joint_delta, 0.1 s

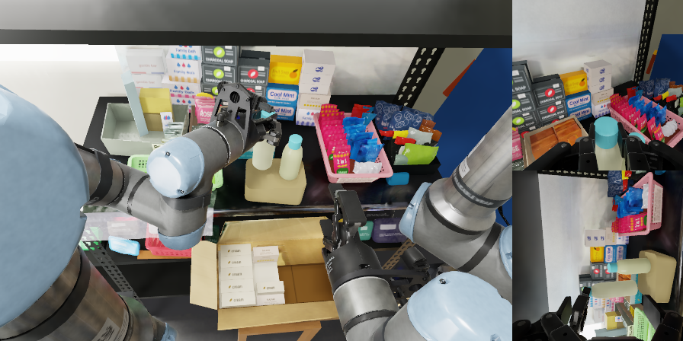R joints 43 -88 -123 -133 46 258, 119 -65 249, 98 -3 -20, -20 1 -98, 87. L joints -119 -90 -149 37 83 2, 343 18 253, 74 -56 -37, -60 -80 0, 29. Camera -175 125 725, 62 -11 -78, -11 -99 6

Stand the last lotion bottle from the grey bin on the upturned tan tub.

R500500500500500500501 L500441487571500500471
